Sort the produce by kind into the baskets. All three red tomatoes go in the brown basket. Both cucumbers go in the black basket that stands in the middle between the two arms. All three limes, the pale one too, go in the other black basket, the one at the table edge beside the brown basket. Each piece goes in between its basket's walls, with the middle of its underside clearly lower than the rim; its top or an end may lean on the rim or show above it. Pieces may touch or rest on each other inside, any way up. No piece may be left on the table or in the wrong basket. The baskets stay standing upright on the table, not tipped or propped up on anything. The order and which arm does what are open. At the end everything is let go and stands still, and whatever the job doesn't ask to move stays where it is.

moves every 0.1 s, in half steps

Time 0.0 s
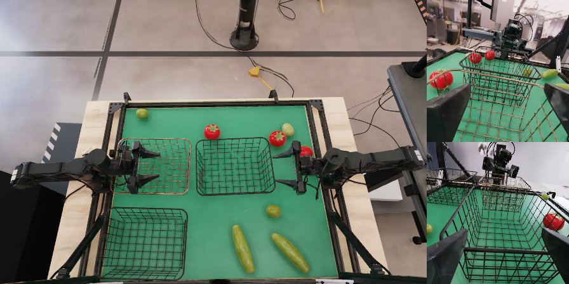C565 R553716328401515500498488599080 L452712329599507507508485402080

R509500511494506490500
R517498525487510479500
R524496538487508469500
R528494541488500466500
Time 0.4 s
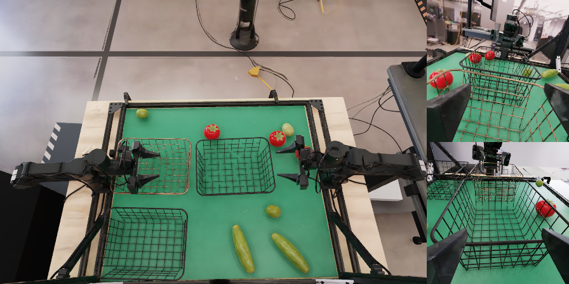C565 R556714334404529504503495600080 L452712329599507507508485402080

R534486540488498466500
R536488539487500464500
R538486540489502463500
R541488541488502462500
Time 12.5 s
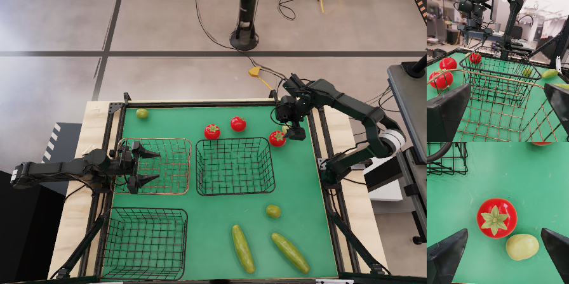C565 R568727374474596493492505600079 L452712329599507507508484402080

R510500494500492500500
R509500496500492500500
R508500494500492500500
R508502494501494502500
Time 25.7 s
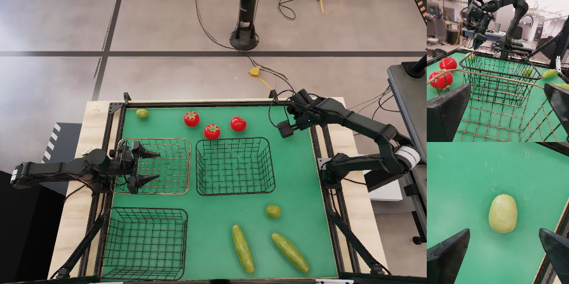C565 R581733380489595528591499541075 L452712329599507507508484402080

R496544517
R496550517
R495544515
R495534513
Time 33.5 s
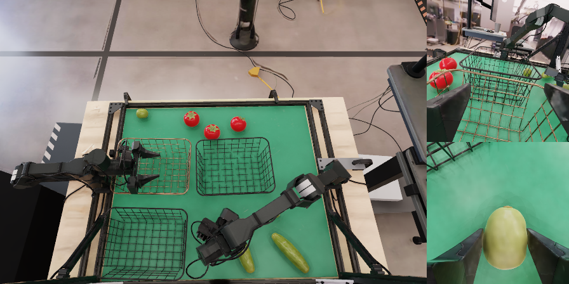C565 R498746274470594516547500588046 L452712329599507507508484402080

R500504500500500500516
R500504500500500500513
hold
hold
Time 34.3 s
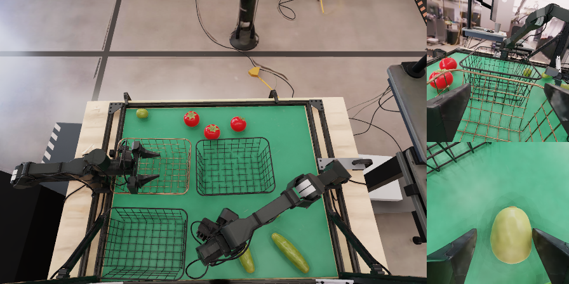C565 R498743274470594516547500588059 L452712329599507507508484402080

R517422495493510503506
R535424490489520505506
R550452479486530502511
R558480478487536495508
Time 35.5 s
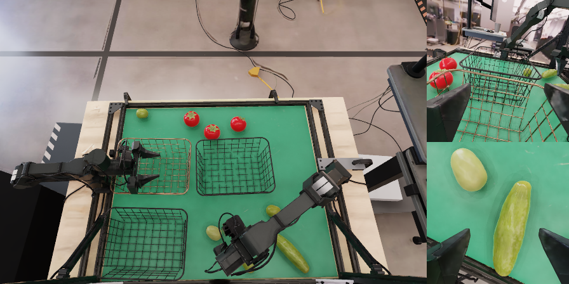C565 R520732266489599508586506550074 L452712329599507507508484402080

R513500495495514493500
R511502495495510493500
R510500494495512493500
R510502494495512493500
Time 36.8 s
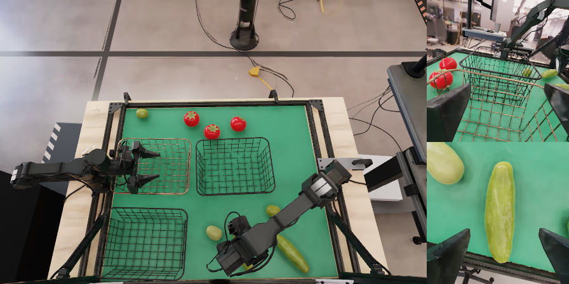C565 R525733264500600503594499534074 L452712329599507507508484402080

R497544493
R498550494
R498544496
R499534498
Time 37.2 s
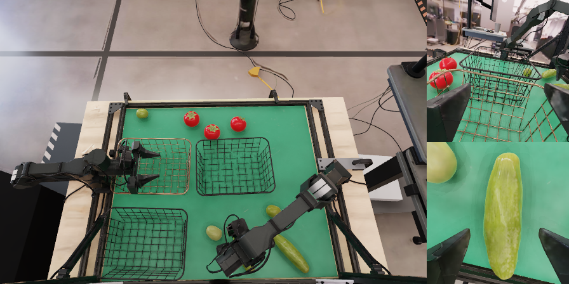C565 R525742263499600503594500534074 L452712329599507507508484402080

R498530501
R498524501
R500520500
R500516500
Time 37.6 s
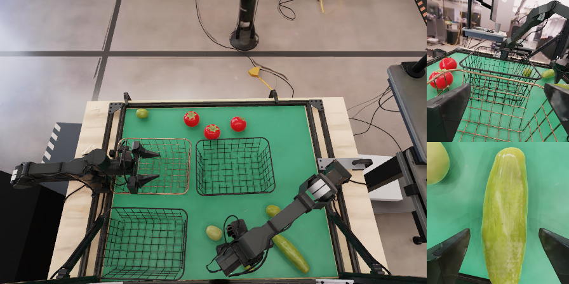C565 R524746263499600503594500533074 L452712329599507507508484402080

R500514500
R500508500500500500460
R500504500500500500460
R500502500500500500461
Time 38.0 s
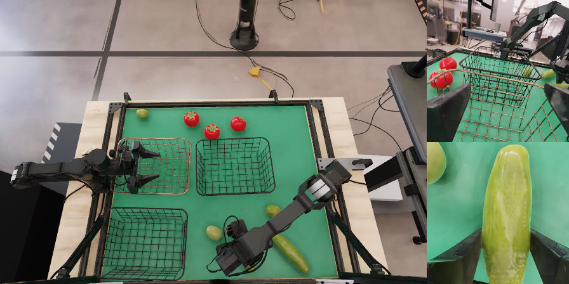C565 R524748263499600503594500533046 L452712329599507507508484402080

R500500500500500500478
R500500500500500500478
R500500500500500500478
R502478499
R502454499
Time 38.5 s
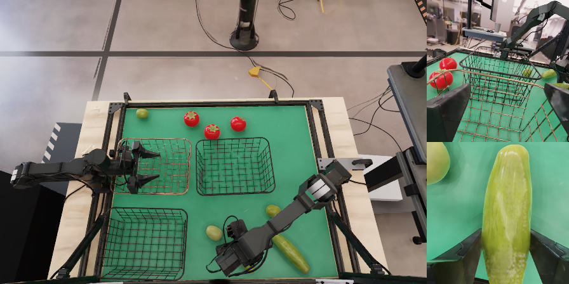C565 R524745263499600502594500533045 L452712329599507507508484402080

R498428512498496501490
R495416524499494503490
R493422542498490505490
R492430553499488507490
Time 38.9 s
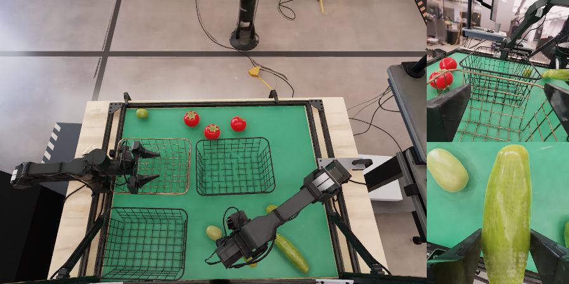C565 R523730269497600501593502538045 L452712329599507507508484402080

R493462535500492504490
R496488512
hold
hold
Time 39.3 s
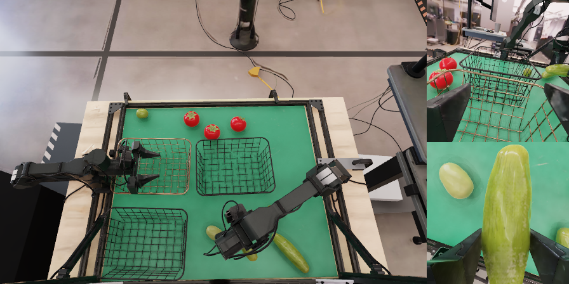C565 R523726272496600501591504540045 L452712329599507507508484402080

hold
hold
R496482521499496503490
R492464544500492504490
R488456559500488504490
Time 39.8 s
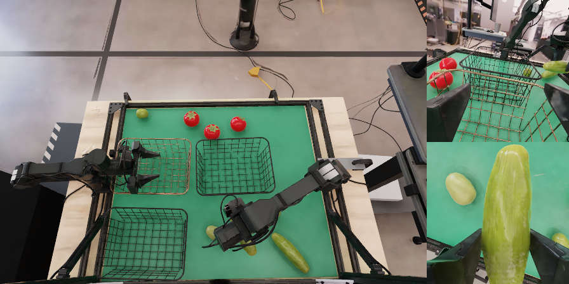C565 R521722277494600500590506543045 L452712329599507507508484402080

R488458559500488504490
R489462557500488504490
R488466559500488504490
R487472562498488505490
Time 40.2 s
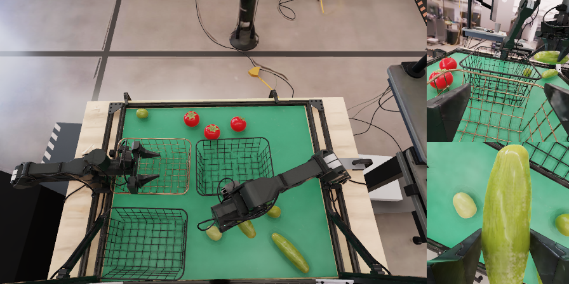C565 R519715289491600499586508551045 L452712329599507507508484402080

R486476564498488505490
R486482564499488503490
R484486567499488503490
R484492567497488503490
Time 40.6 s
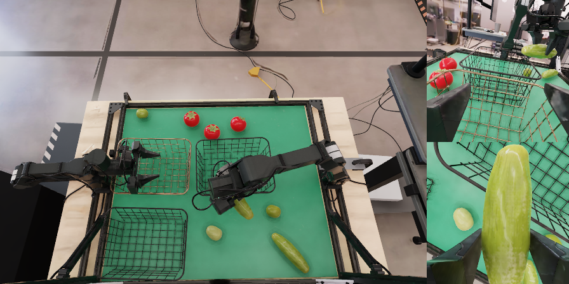C565 R516712301490599497582510557045 L452712329599507507508484402080

R484494567497488503490
R484502567497488503490
R484504567497488503490
R484512567499488503490
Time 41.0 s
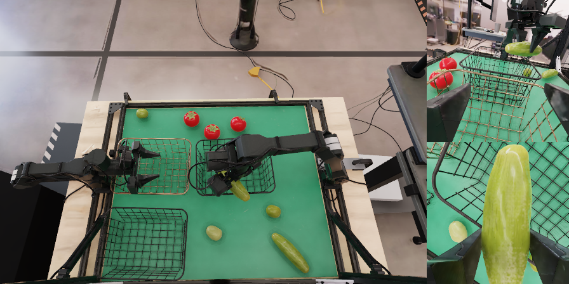C565 R513712316487599493576514564045 L452712329599507507508484402080

R481518564499488503490
R481532558500488504490
R480540551500490506490
R481552543502490506490
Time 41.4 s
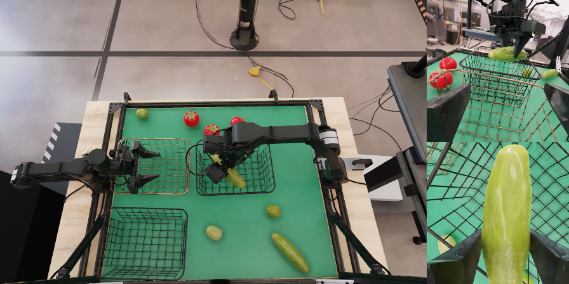C565 R509717326485599492571516568045 L452712329599507507508484402080

R482556535502492506490
R483562527502494506490
R486566519502494506490
R489564511502496504490
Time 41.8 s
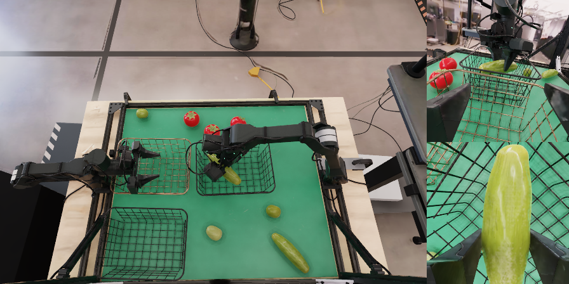C565 R506731332482598493567518572045 L452712329599507507508484402080

R491556504501496502490
R494542500
R495532498
R497530499
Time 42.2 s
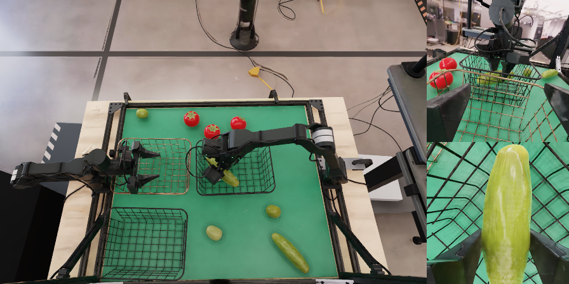C565 R505739332481598493565518573045 L452712329599507507508484402080

R497526497
R497520497
R497514499
R499514498
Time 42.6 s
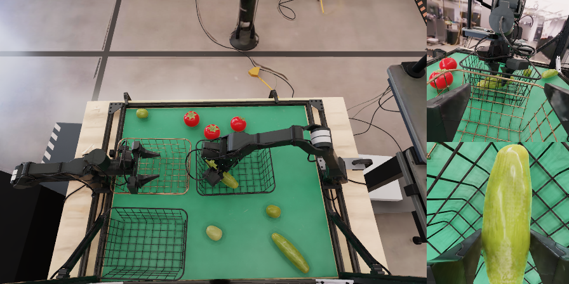C565 R504743332481598493565518574045 L452712329599507507508484402080

R498512501
R499510498
R499510498
R500508500
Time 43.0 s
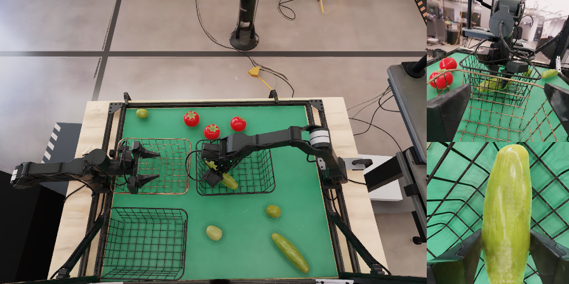C565 R504745332481598493565518574045 L452712329599507507508484402080

R498506501501500502516
R500506500500500500516
R500506500500500500513
hold
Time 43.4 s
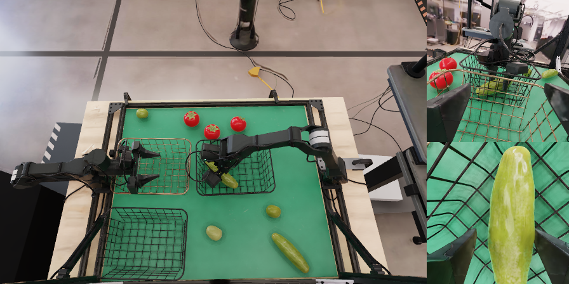C565 R504746331480598493565519574060 L452712329599507507508484402080

hold
hold
hold
R506470504
R510442509
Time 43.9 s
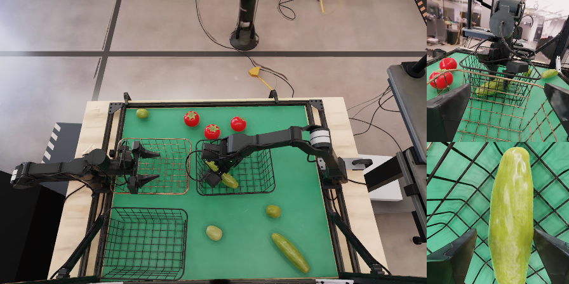C565 R505743332481598493565518573060 L452712329599507507508484402080

R525418503503498501500
R541412494505496502500
R550428484505494502500
R553450480507494501500
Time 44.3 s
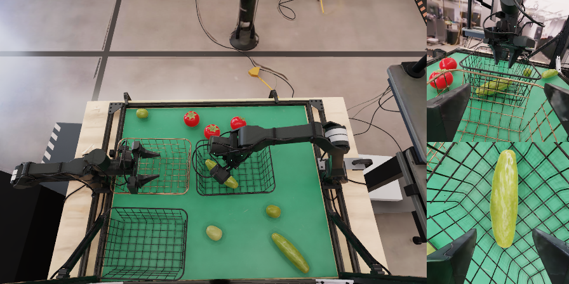C565 R512727330479598495563517576060 L452712329599507507508484402080

R557466476507494501500
R557466476508494503500
R558470474508492503500
R560472473510492502500
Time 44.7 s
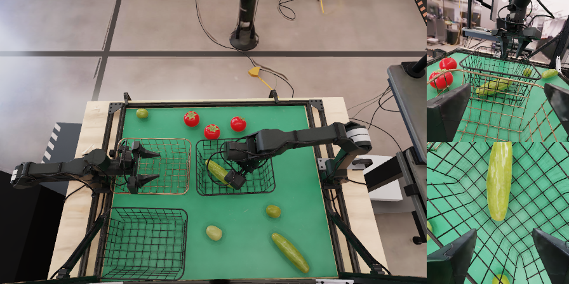C565 R522721326478598498559515579060 L452712329599507507508484402080

R560474473508492503507
R559476471508494503507
R561480468508492503508
R560482467510492502500
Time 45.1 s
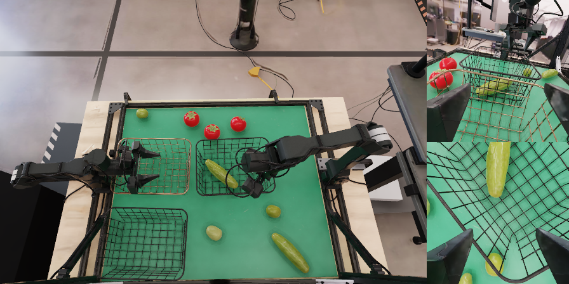C565 R536715318475597503553511584068 L452712329599507507508484402080

R561488468510492502500
R560490467510492504500
R561498464510492502500
R560502462510490502500
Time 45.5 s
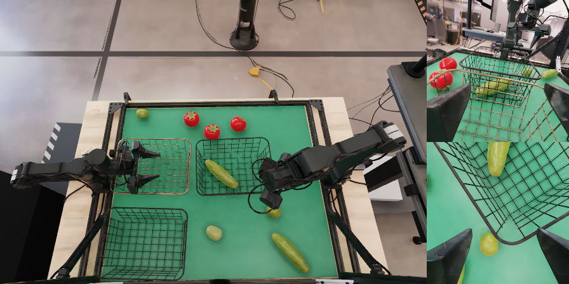C565 R546713312473596508548507587070 L452712329599507507508484402080

R556514462510488502500
R551524461510488502500
R540538462507488501500
R532546463507488501500
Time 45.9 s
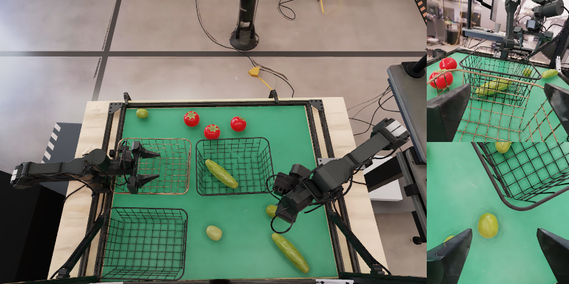C565 R557719303471595511540502592070 L452712329599507507508484402080

R517530478504492500500
R510528483503492503500
R506534482502492504500
R509538479503492501500
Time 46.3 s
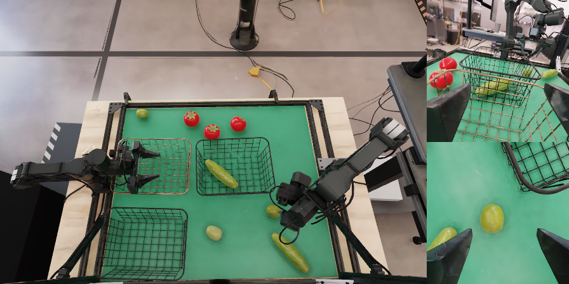C565 R560726299468594511534500594070 L452712329599507507508484402080

R504522488
R502518490503496501500
R501518491
R501520491501496502500
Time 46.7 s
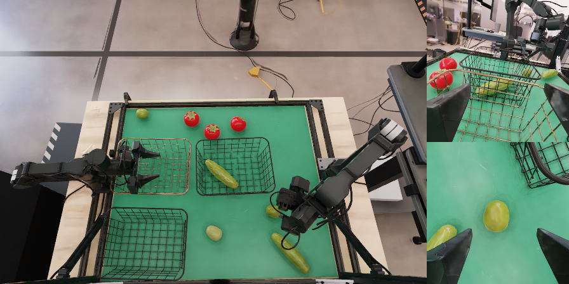C565 R560729297468594511531499595070 L452712329599507507508484402080

R500514494500496500500
R500512496
R500510496503498501500
R502510495
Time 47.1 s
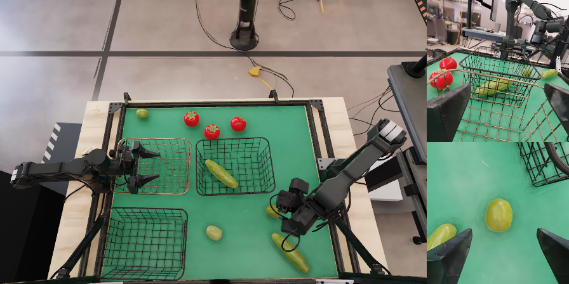C565 R560732295467594511529499596070 L452712329599507507508484402080

R500510496501498502500
R501510497
R501508497
hold
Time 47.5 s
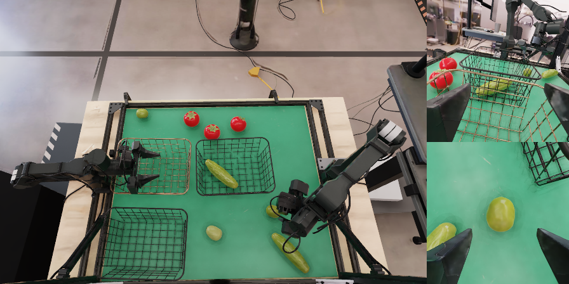C565 R561733295466594511529499596070 L452712329599507507508484402080

hold
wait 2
R490522502
R481544501500498500500
R480550504
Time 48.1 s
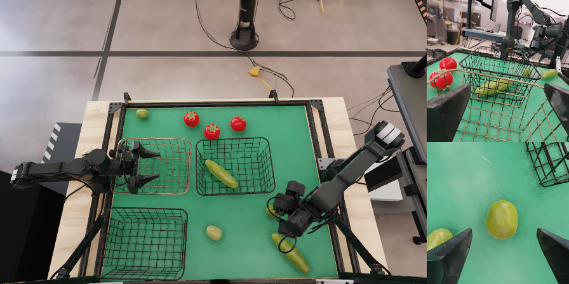C565 R558739295466593511528499596070 L452712329599507507508484402080

R482542503
R486534504
R490528502
R492522501
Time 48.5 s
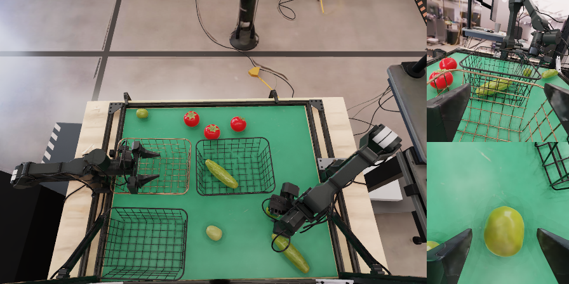C565 R556745296466594511528499596070 L452712329599507507508484402080

R494518502
R494514502
R494510502
R498506501501500497460
